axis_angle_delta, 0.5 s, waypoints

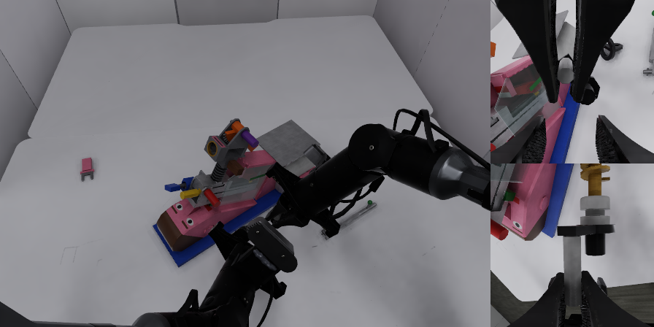R 300 -40 183, 8 56 -83, -56 -66 -50, 10. L 279 -13 163, 81 -37 -46, -58 -66 -48, 36. Camera 7 37 688, 63 -5 -77, -8 -100 0

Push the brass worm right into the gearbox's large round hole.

right position: 0.0 0.0 0.0; rotation: 0.94 -0.03 -0.35 0.3; gripper: 0.0
left position: 0.4 0.1 0.1; rotation: -0.02 -0.83 0.56 0.8; gripper: 3.5
